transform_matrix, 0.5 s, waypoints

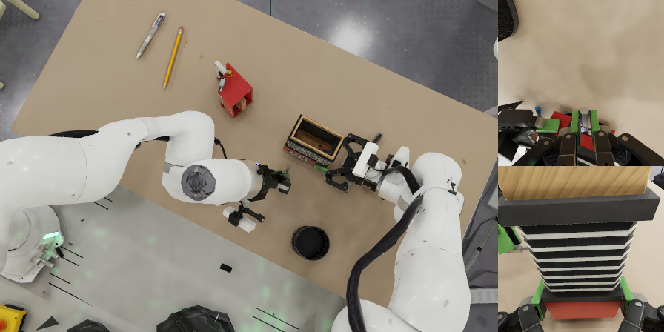R 519 -228 42, 4 95 -32, 100 -4 0, 71. L 415 -159 55, 33 -42 -85, 7 91 -42, 11. Camera 275 -137 1181, 11 6 -99, 43 -90 0
right matrix: 0.011 0.999 0.037 0.519 0.315 -0.039 0.948 -0.228 0.949 0.001 -0.316 0.042; gripper: 0.071
left matrix: -0.940 0.071 0.333 0.415 -0.079 0.906 -0.417 -0.159 -0.332 -0.418 -0.846 0.055; gripper: 0.011

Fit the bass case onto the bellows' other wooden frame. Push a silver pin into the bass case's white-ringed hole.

right matrix: 0.011 0.999 0.036 0.519 0.316 -0.038 0.948 -0.228 0.949 0.001 -0.316 0.042; gripper: 0.032
left matrix: -0.943 0.048 0.330 0.431 -0.118 0.877 -0.466 -0.179 -0.312 -0.478 -0.821 0.056; gripper: 0.000
